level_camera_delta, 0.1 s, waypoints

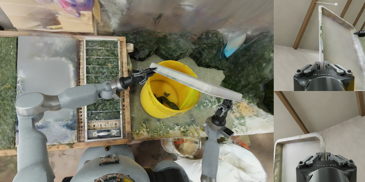R 532 525 215, -26 -86 43, 87 -2 50, 13. L 208 589 348, 75 -65 15, 65 66 -38, 14. Camera 1106, 18 91 36, 98 -19 0

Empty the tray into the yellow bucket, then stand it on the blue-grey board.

R435457532470492503487 L427479484469493503486
